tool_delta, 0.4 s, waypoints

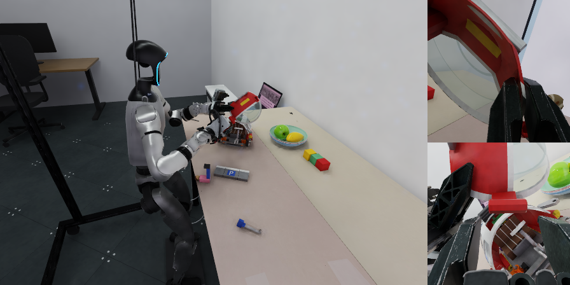R 58 406 808, 66 -6 75, 60 63 -48, 46. L 82 359 856, 66 -31 -68, -75 -29 -60, 5. Camera 587, 0 53 85, 100 0 0

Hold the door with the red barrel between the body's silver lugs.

R502499498500500500501 L500500500500500500495
